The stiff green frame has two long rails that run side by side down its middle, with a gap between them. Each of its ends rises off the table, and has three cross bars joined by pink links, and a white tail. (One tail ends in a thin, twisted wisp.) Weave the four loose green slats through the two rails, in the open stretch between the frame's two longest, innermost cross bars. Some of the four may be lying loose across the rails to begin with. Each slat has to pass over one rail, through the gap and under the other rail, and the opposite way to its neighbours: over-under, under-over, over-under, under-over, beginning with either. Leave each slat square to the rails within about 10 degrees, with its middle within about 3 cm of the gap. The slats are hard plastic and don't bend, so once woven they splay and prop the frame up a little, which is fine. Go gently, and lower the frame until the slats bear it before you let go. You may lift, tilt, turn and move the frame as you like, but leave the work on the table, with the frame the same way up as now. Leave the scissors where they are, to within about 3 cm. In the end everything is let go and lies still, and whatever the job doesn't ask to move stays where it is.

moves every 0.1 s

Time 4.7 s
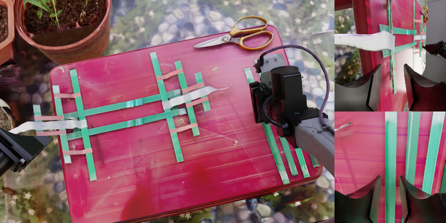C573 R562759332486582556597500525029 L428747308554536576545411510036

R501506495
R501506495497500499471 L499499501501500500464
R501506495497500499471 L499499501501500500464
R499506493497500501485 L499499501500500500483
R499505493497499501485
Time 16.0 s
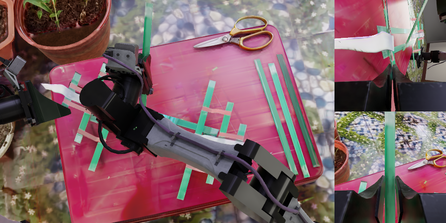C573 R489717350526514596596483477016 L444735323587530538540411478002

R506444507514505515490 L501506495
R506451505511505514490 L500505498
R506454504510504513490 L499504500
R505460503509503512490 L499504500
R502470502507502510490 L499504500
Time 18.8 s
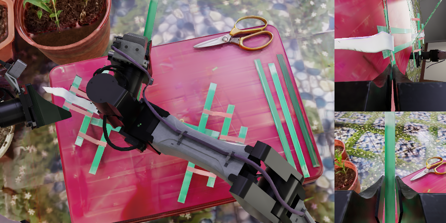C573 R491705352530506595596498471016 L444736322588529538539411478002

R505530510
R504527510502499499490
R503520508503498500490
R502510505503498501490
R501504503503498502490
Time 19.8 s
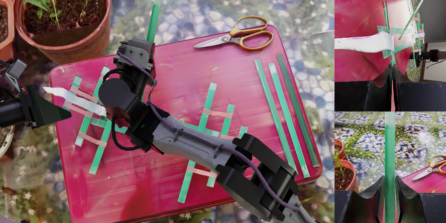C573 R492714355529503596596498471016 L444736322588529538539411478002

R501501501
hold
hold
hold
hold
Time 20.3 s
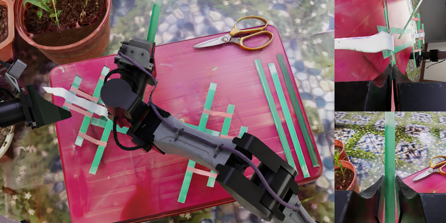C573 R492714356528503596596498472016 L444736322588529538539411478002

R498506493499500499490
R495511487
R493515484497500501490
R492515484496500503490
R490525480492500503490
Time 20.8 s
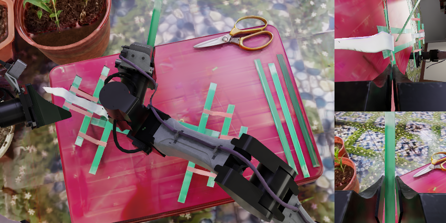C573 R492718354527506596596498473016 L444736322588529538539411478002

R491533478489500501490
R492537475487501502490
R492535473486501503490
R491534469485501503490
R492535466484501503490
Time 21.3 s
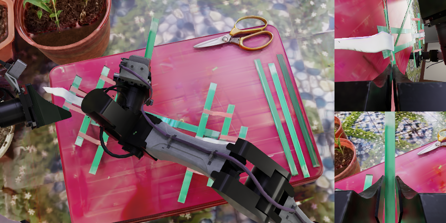C573 R488730347526522594596499473016 L444736322588529538539411478002

R494533463484502502490
R497530460485502501490
R500523462488502500490
R501517464490502499490
R501512470492502499490
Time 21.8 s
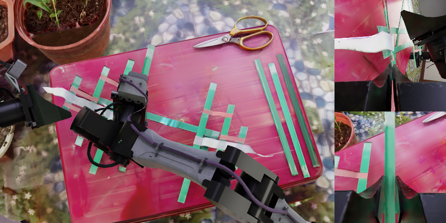C573 R485741335525538589596500473016 L444737322588529538539411478002

R501508474494502499490
R502503481496502498490
R503500487498502497490
R502497491500501497490
R502496492500501496490
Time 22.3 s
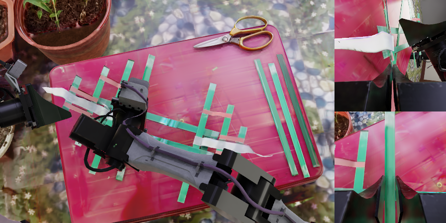C573 R485743332525543587596501472016 L444737322587530538540411479002

R502496492500501496490
R502496493500500496490
R503496493501500496490
R504496496501500496490
R504496499501501497490
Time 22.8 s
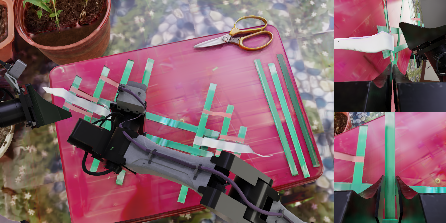C573 R485743329526543586596499472016 L444737322587530538540411479002

R504495501
R502495503
R502498502
R501499502
hold
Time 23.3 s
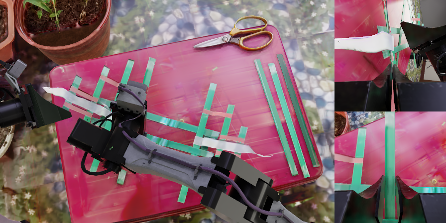C573 R485742329527542587596498471016 L444737322588529538539411478002

hold
hold
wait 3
R500500501500500500514
R500500501500500500513
R500500501500500500511
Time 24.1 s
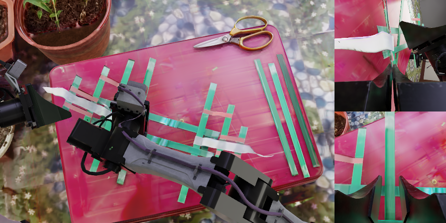C573 R485742330527542587596497471028 L444736322588529538539411478002

hold
hold
hold
R499490498
R498481495
R502474492
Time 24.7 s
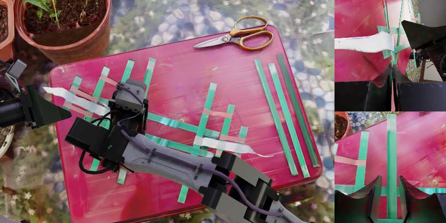C573 R484740330527541587596498471028 L444736322588529538539411478002

R507472489499499499500
R526475487495496499500
R541472488492494501500
R560470491488492504500
R563471499486490508500
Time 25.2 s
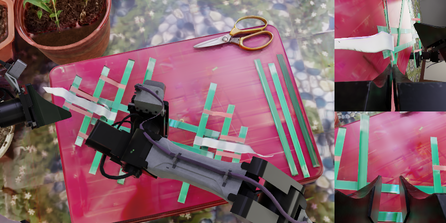C573 R501734325527547584596489475028 L444736322588529538539411478002

R568479503484489509500
R565486502483487508500
R561492499482484508500
R559494497481482508500
R559499496480480508500
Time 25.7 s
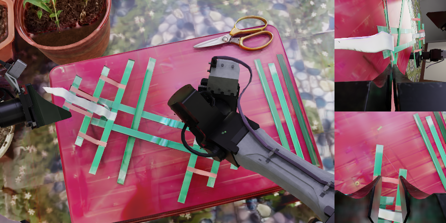C573 R535729326521566572598488481028 L444736322588529538539411478002

R558503495480478508500
R555515492479476507500
R552524489478474507500
R543537487477473508500
R536546486477472508500
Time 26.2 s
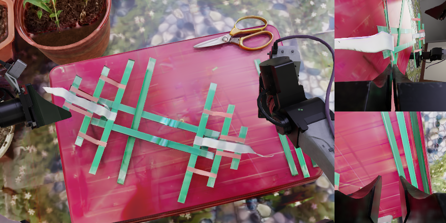C573 R566737326511585552599489496028 L444736322588529538539411478002

R521550486479473508500
R509553487481474508500
R497541491486478509500
R491528496492483509500
R488514501498488508500
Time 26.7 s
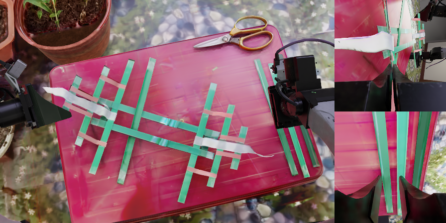C573 R574754321502596529598493517028 L444736322588529538539411478002

R488504503502492508500
R488499504504494508500
R489499504504495508500
R489499503503496508500
R489499502503496507500
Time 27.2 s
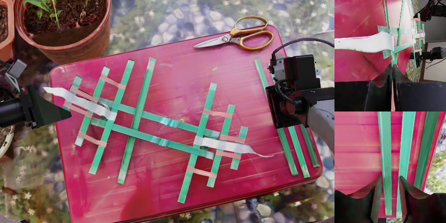C573 R573755322499596529598495521028 L444736322588529538539411478002

R491499500502497506500
R493499499502498505500
R496498500502499504500
R498496501
R499495502
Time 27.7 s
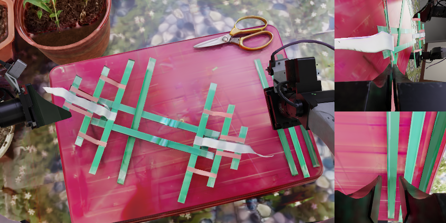C573 R571756321493595530597500523028 L444736322588529538539411478002

R500496502
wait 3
R501502500
R502504500
R502508500
R502512499
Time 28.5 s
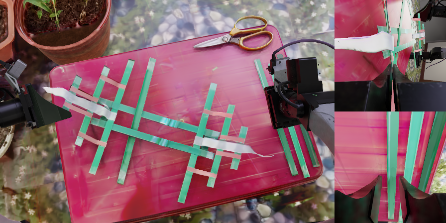C573 R571755322493594532597500523028 L444736322588529538539411478002

R501515499
R501517499
R501515500
R501513499
R501511499497501499500
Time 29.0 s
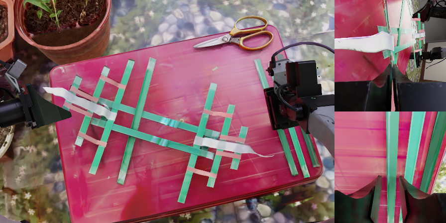C573 R571757322492594534597500523028 L444736322588529538539411478002

R501511498497501499500
R501511497496501499500
R501511497496501499500
R501508497497501499500
R501504499
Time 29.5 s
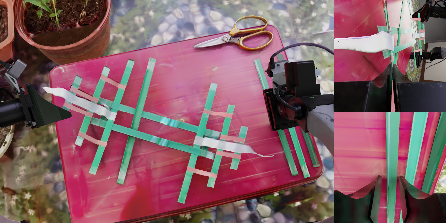C573 R571759322493594532597500523028 L444736322588529538539411478002

R501504499
R501503499499500499472
R501503499499500499472
R501503498499500499486
R501503498499501500486
R500492499499500500486
R500480499
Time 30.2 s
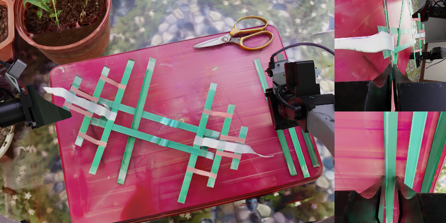C573 R571759322493594532597500523015 L444736322588529538539411478002

R502458496497499500490
R503436495495498501490
R494419486492499502490
R484413472487499504490
R463425454482502505490
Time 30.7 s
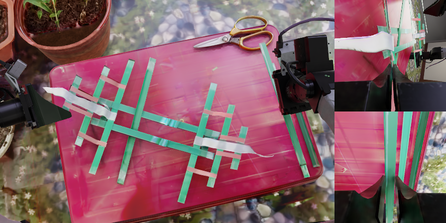C573 R570737325492596529597501523015 L444736322588529538539411478002

R447438441478505506490
R433451436478509507490
R431455439480514507490
R430462444481518506490
R429467447482520505490
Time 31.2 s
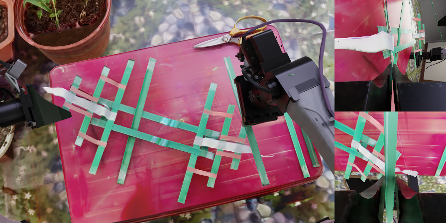C573 R542721310485598513598513516015 L444736322588529538539411478002

R428473450481521504490
R429476451481522504490
R429476453481523503490
R429477454480523503490
R429480454478523503490
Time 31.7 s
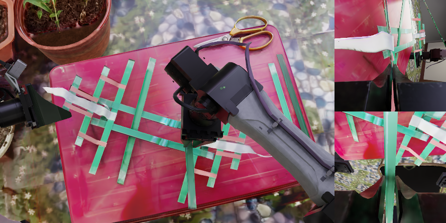C573 R509715297480598499598520493015 L444736322588529538539411478002

R430482453477524503490
R435487455475523502490
R438488457475522502490
R453491464478519501490
R467491470481516500490
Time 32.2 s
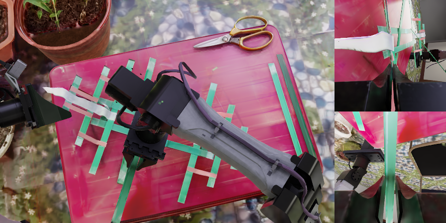C573 R483716287474595482592520467015 L444736322588529538539411478002

R484488477486511500490
R493486484491506500490
R498486486494503500490
R500487487495501500490
R502489487495500499490
